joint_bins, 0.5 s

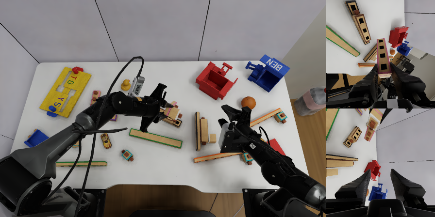R joints 32 55 -16 23 -15 -96, 261 -166 219, 82 43 -37, 44 -7 89, 55. L joints -33 90 -61 -43 36 -55, 290 19 203, 23 -63 -74, 71 -41 57, 31. Camera 12 8 854, 40 3 -92, 0 -100 -4

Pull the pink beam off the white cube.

162 163 115 117 108 208 143 128 128 128 128 128 128 0
